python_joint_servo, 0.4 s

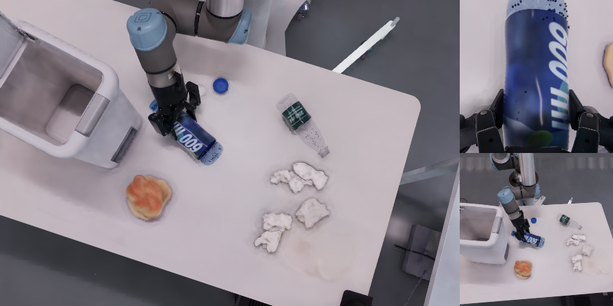R joints 126 -114 -132 6 105 -60, 466 261 36, 23 50 -84, 95 9 31, 64. Camera 534 506 1116, -10 -11 -99, -73 68 0
arm.servo_j([2.198, -1.990, -2.312, 0.113, 1.826, -1.046])
arm.gripper.move(0.064)

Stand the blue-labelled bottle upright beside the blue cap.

arm.servo_j([2.231, -1.838, -2.335, -0.029, 1.790, -1.027])
arm.gripper.move(0.024)
